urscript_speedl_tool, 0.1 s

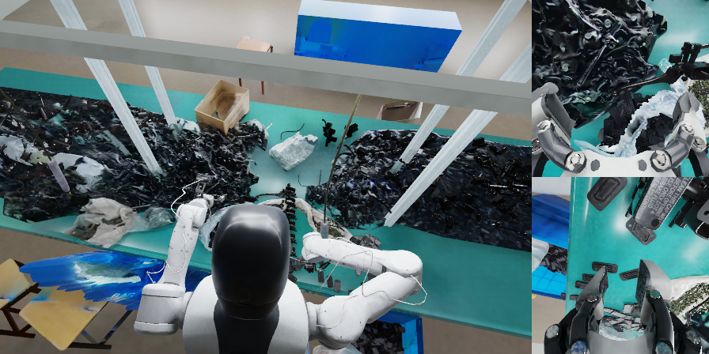R 197 1270 369, 0 100 0, -16 0 99, 34. L -245 1138 674, 18 60 78, 98 0 -22, 120. Camera 1362, 1 83 56, 100 -1 0

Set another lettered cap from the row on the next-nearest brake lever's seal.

speedl(in_tool([-0.125, -0.071, 0.021, 0.00, -0.01, -0.73]), a=5) # right
rq_move(186) # right
speedl(in_tool([0.000, 0.000, 0.000, 0.00, 0.00, 0.00]), a=5) # left
rq_move(0) # left
